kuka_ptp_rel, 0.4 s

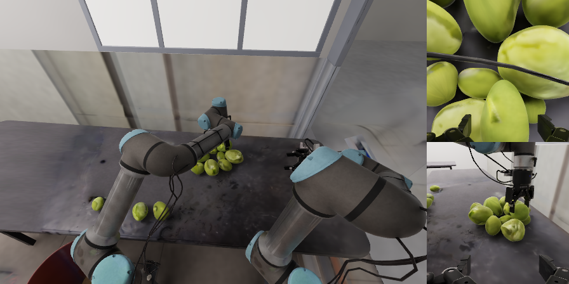R joints 45 -77 107 -80 -38 43, 531 -352 191, 29 83 -47, 95 -32 1, 87. L joints 58 -42 57 -108 -99 40, 730 -46 80, -6 -16 -99, 95 31 -10, 86. Camera -102 -17 949, 70 4 -71, 6 -100 1

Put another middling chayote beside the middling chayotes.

L: PTP_REL {A1 -0.05, A2 0.35, A3 0.16, A4 -0.52, A5 0.00, A6 -0.05}
L: GRIP(85.0)
